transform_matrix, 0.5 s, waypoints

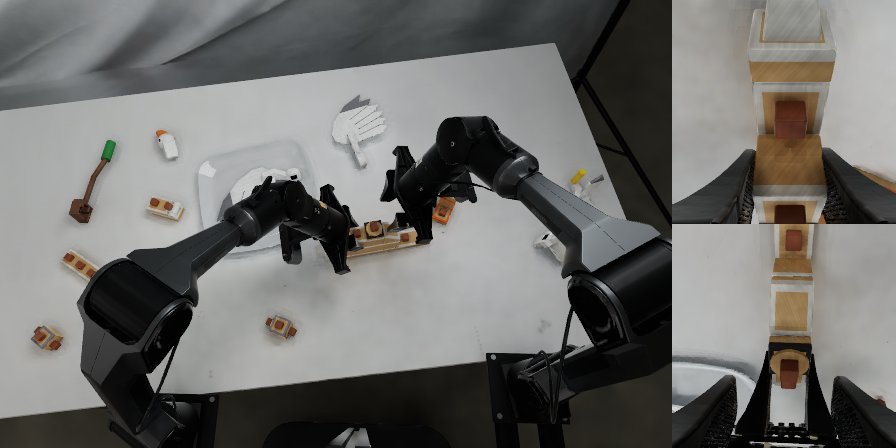R 292 -106 147, 1 39 -92, -100 -6 -3, 51. L 286 -38 66, 3 -48 -87, 100 6 0, 31. Camera -20 -13 840, 40 1 -92, -11 -99 -6
right matrix: 0.067 -0.998 0.006 0.292 -0.918 -0.059 0.393 -0.106 -0.392 -0.032 -0.920 0.147; gripper: 0.051
left matrix: -0.051 0.998 0.026 0.286 0.873 0.057 -0.485 -0.038 -0.485 -0.002 -0.874 0.066; gripper: 0.031

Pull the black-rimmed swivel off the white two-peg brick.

right matrix: 0.043 -0.999 -0.017 0.288 -0.924 -0.046 0.380 -0.098 -0.380 0.000 -0.925 0.143; gripper: 0.052
left matrix: -0.051 0.999 0.020 0.285 0.872 0.054 -0.486 -0.038 -0.487 -0.007 -0.874 0.068; gripper: 0.000
